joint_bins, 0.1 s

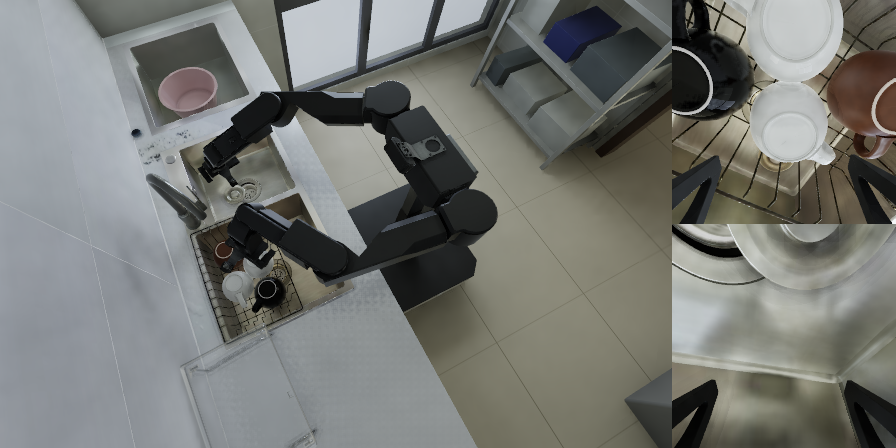R joints -80 34 115 -35 14 61 -11, 669 -492 64, 9 -34 -94, 97 25 0, 99. L joints 87 7 -89 52 119 89 -52, 662 -35 213, 9 6 -99, 50 -87 -1, 99. Torso joints 120. Base. Camera 563 362 1221, -17 -35 -92, -90 44 0

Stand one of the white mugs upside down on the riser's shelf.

128 128 128 125 128 128 128 252 126 129 130 126 125 128 132 252 128 128 128 128
